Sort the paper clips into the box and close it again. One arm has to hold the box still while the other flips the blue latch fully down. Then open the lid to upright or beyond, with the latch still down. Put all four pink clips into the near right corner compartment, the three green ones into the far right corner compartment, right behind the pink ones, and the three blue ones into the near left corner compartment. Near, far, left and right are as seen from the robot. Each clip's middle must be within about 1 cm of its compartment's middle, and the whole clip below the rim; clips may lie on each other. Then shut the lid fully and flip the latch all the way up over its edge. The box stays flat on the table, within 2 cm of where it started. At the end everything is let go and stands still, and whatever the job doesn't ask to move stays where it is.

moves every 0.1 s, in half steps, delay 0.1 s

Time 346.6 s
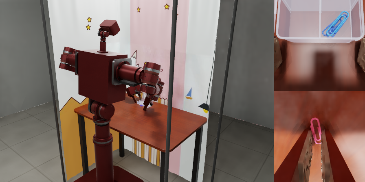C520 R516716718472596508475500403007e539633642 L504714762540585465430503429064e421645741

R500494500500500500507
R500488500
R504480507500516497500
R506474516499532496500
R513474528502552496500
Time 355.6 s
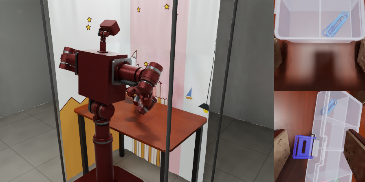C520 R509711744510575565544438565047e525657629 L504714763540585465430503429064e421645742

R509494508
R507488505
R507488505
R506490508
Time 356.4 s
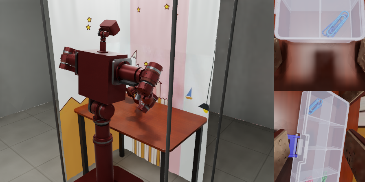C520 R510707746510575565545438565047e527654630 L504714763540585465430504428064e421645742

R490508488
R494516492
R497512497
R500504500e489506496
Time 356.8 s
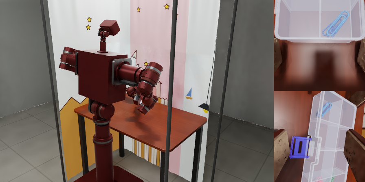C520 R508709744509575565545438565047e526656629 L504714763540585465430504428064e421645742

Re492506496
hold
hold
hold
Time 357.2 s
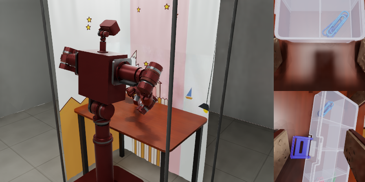C520 R508709744510575565544438565047e525656629 L504714763540585465430504428064e421645742

R499508498
R500516497
R505510503
R509502508
R509492508
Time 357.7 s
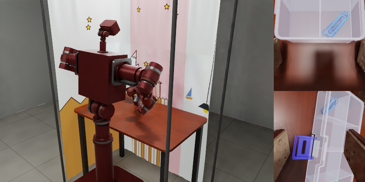C520 R509711744509576565545439565047e525656629 L504714763540585466431504428064e421645742

R505488506
R505486506
R508488506
R506490508
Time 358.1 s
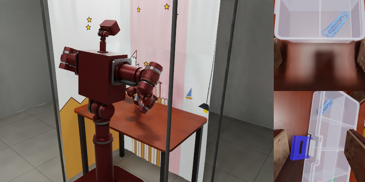C520 R510709745509576565545439565048e526655630 L504714764540585466431504427064e421645742

R505490506
R496494495
R489498486
R490508488
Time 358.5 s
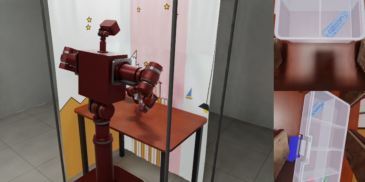C520 R510708745510575565544438565048e527655630 L504714763540585466430504428064e421645742

R494514492
R497512497
R500506500e489506496
Re489506496
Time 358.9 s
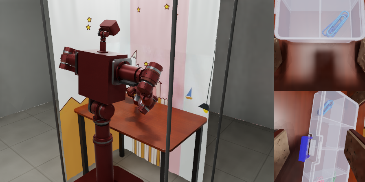C520 R509710744510575565544438565048e526656629 L504714763540585465430504428064e421645742

hold
hold
hold
R505498506
R511496514502500499500
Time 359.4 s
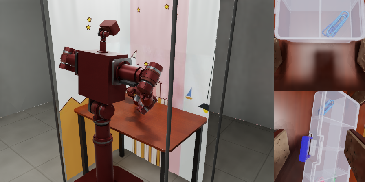C520 R509710745510575565545438565048e526656629 L504714763540585465430504428064e421645742

R514494514
R512492511
R508494509
R508496509
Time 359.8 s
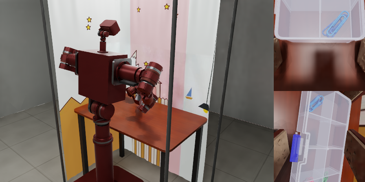C520 R512708747510575566544438564048e527654631 L504714763540585466430504428064e421645742

R509498508
R509498508
R504498505
hold
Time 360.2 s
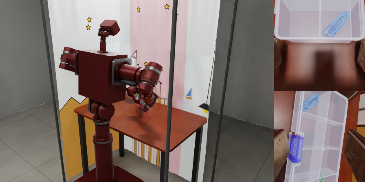C520 R512708748510575565545438565048e528652632 L504714763540585466431504428064e421645742

hold
hold
R497496497500500500526
R495494494500500500526
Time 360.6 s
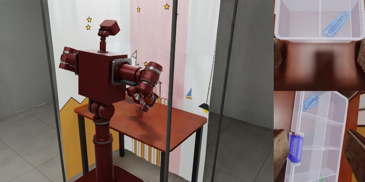C520 R512708748510575565544438565057e528653632 L504714763540585466431504428064e421645742

R489486486500500500506
R486480480
R491472474
R496464470
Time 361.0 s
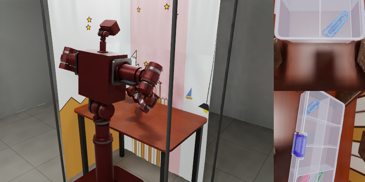C520 R510704745510575565544438565074e529654630 L504714763540585466430504428064e421644742

R499460467e502520480 L500500500500504500490
R498458466e498520481 L500500500500506500490
R497462468 L501498502500506500490
R500464472 L501500502500508500490
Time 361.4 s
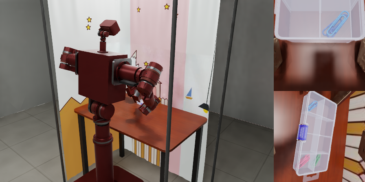C520 R509696738510575565544438565074e531658627 L504714762539585464428503430064e422643742

R501476479 L501500502500506500490
R500484487
R501492494
Le505488503
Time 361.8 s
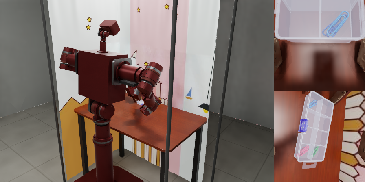C520 R509691734510575565544438565074e532659626 L504714763538585463426503432064e425639742

Le505488503
hold
hold
hold
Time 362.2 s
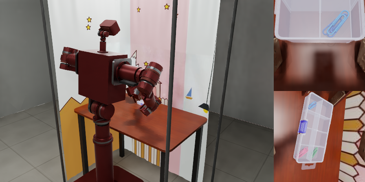C520 R509691734510575565544438565074e532659626 L504714762538585462426503433064e425639743

hold
hold
hold
hold
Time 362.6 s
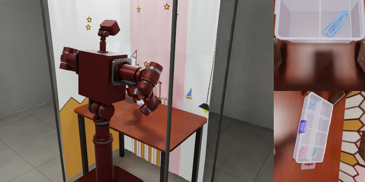C520 R509691734510575565544438565074e532659626 L504714762538585462426503433064e425638743

L500500500500502500514e507492499
L500500500500502500511e507492499
hold
hold
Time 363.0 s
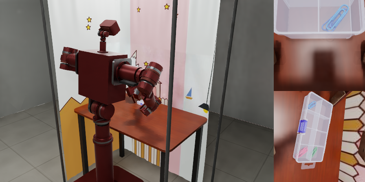C520 R509691734510575565544438565074e532659626 L504715763537585462425503433074e425638743

hold
hold
L498496501
L497494503501500502500
L492480506504500505500
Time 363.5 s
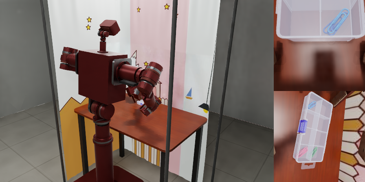C520 R509691734510575565544438565074e532659626 L504714762537585462425503434074e424638743

L488470507505500506500
L485460504507500505500
L484454500507500505500
L483454498505502506500
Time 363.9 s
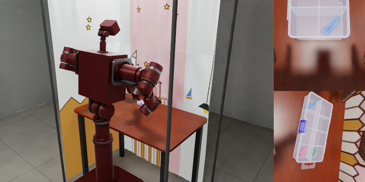C520 R509691734510575565544438565074e532659626 L502706763534587466426503433074e421641744

L483452498505502506500
L487464497505500503500
L492478499504500502500
L494490499
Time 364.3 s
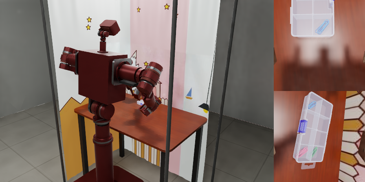C520 R509691734510575565544438565074e532659626 L499698762531590469425503434074e418642746

hold
hold
hold
hold
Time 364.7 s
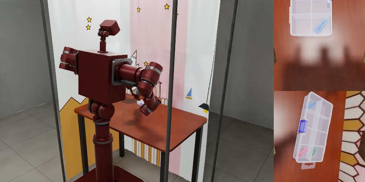C520 R509691734510575565544438565074e532659626 L499697762531590469425503434074e417642746

hold
hold
hold
hold
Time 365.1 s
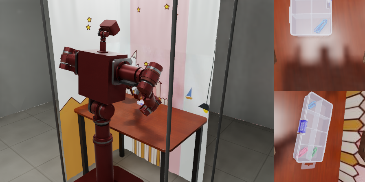C520 R509691734510575565544438565074e532659626 L499697762531590469425503434074e417642746

hold
hold
hold
hold
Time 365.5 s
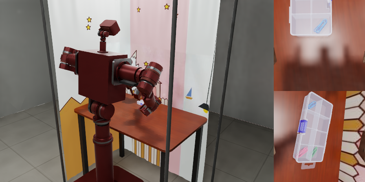C520 R509691734510575565544438565074e532659626 L499697762531590469425503434074e417642746

hold
hold
hold
hold
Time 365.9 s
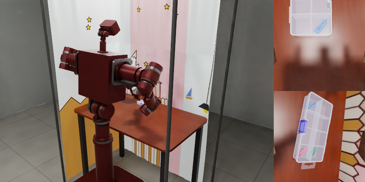C520 R509691734510575565544438565074e532659626 L499697762531590469425503434074e417642746

done
